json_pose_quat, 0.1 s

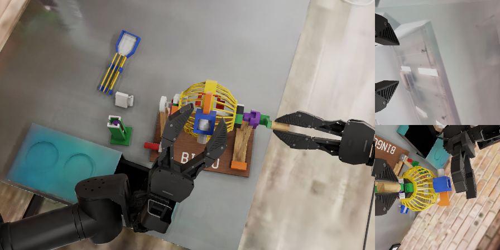R 421 -156 241, 33 90 -30, 85 -15 50, 17. L 408 4 341, 67 -47 58, -31 -88 -35, 61. Camera 154 42 1013, 33 0 -94, -1 -100 0
{"right": {"position": [0.421, -0.156, 0.241], "rotation": [0.195, -0.511, -0.622, -0.560], "gripper": 0.017}, "left": {"position": [0.408, 0.004, 0.341], "rotation": [0.072, 0.394, -0.230, 0.887], "gripper": 0.061}}

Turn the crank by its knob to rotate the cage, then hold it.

{"right": {"gripper": 0.011}, "left": {"position": [0.422, 0.015, 0.380], "rotation": [0.030, 0.264, -0.361, 0.894], "gripper": 0.062}}
